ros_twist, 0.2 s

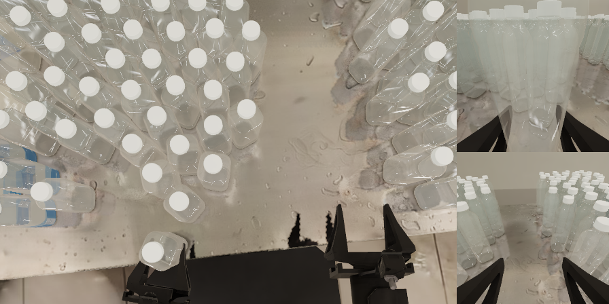R 268 -176 198, 97 -10 -21, -10 -100 0, 66. L 245 127 100, 96 -26 -9, -26 -97 1, 49. Camera 267 23 872, 16 -2 -99, -10 -99 0

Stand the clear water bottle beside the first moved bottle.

right_twist: {linear: {x: 0.050, y: -0.121, z: -0.016}, angular: {x: 0.02, y: -0.02, z: -1.04}}
right_gripper: {position: 0.066}
left_twist: {linear: {x: 0.139, y: 0.178, z: -0.038}, angular: {x: 0.02, y: 0.00, z: 0.85}}
left_gripper: {position: 0.037}
